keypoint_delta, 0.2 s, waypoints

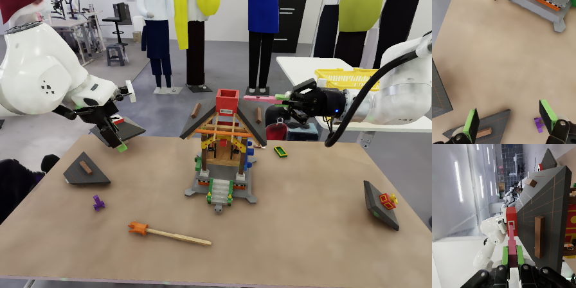R 182 276 611, -99 0 12, 0 100 1, 13. L -278 404 585, 24 93 27, 51 12 -85, 88. Camera 577, 1 57 82, 100 -2 0

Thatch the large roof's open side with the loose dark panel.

R500500500500513500500486500 L471518507506498498493501501
